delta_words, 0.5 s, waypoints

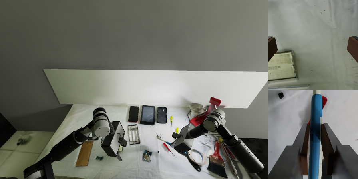R 221 720 408, -33 92 22, 55 0 84, 10. L -73 690 354, 27 96 -6, -23 0 -97, 74. Base. Camera 785, -1 60 80, 100 1 0

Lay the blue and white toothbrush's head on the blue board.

R left 60 down 13 near 48 tipaway 1 ccw 23 close 6 L right 0 tipaway 0 B500500500
